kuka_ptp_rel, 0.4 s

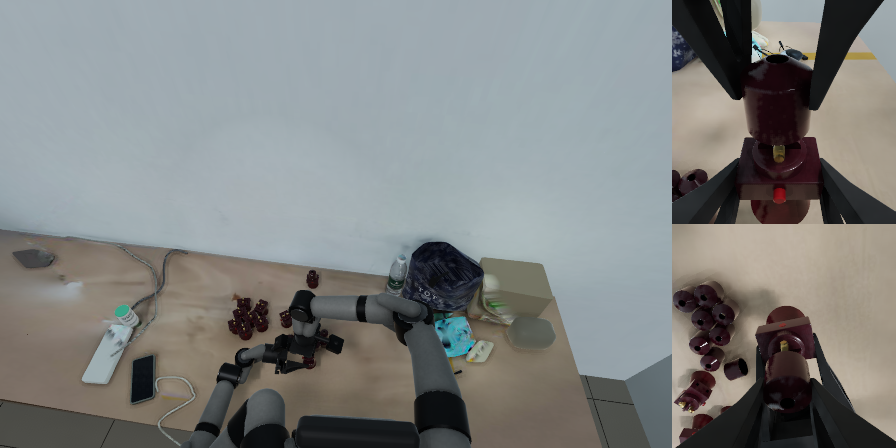R joints -76 -5 -83 -83 -94 -74 -9, 317 126 174, 0 -1 -100, -98 21 0, 28. L joints 29 49 10 -118 27 -12 -82, 317 132 109, 1 -98 -21, -100 -1 0, 47. Camera -123 33 1240, 67 2 -74, 4 -100 1

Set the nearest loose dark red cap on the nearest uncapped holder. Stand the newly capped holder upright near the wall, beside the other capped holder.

R: PTP_REL {A1 -1.07, A2 -1.12, A3 -3.36, A4 1.72, A5 0.21, A6 3.40, A7 1.63}
R: GRIP(0.0)
L: PTP_REL {A1 0.05, A2 0.06, A3 0.06, A4 0.04, A5 0.02, A6 -0.02, A7 -0.02}
L: GRIP(1.9)
